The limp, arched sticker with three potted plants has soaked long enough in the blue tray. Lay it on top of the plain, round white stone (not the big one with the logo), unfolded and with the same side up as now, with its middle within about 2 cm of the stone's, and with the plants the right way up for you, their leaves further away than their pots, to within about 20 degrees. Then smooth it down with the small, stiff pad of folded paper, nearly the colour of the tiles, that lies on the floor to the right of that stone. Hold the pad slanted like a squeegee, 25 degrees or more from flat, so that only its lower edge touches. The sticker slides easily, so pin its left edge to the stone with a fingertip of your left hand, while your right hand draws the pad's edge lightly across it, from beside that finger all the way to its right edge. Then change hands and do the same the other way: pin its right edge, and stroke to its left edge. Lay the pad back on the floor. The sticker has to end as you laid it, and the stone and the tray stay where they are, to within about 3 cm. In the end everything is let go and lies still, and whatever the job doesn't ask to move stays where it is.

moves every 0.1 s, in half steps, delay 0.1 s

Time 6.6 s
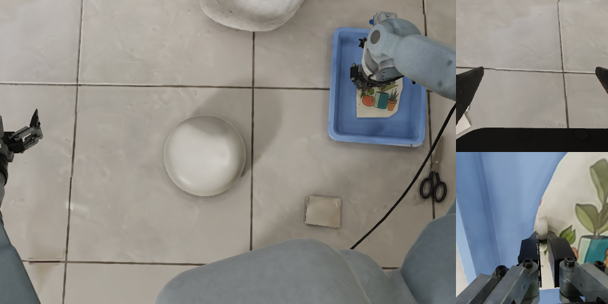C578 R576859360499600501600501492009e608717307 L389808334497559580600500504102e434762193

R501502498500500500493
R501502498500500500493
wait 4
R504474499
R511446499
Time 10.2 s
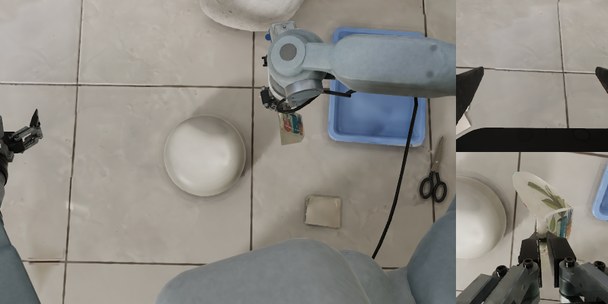C578 R523810333500600501598500518008e606699316 L389808334497559580600500504102e434762193

R456498478
R444498475502498501493
R429498465500494500493
R456498478
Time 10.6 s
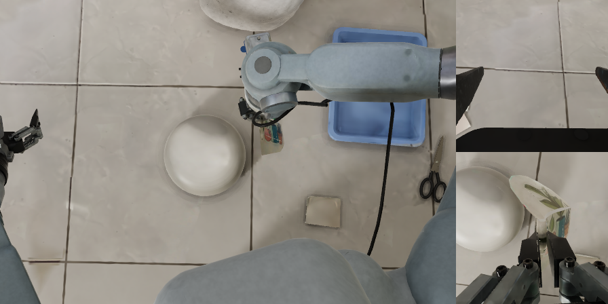C578 R511810326500600500598500521008e598704319 L389808334497559580600500504102e434762193

R459498481499496502493
R457498483
R450498477500496500493
R461498484
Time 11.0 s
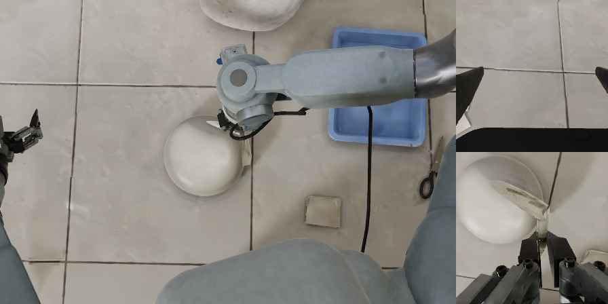C578 R504810322499600500597501523008e591706321 L389808334497559580600500504102e434762193

R473498491
R479498493500498500493
R481498493
R481498493
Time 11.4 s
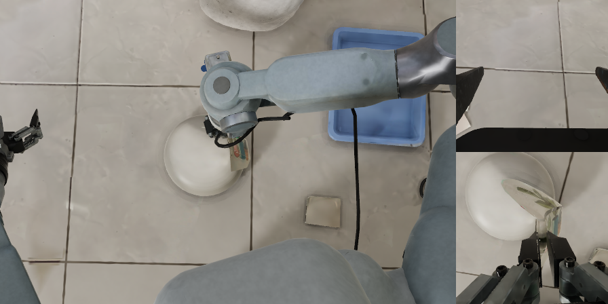C578 R499810319500600500597500524008e586708323 L389808334497559580600500504102e434762193

R485498496
R485498496
R485498496502498501493
R485498494
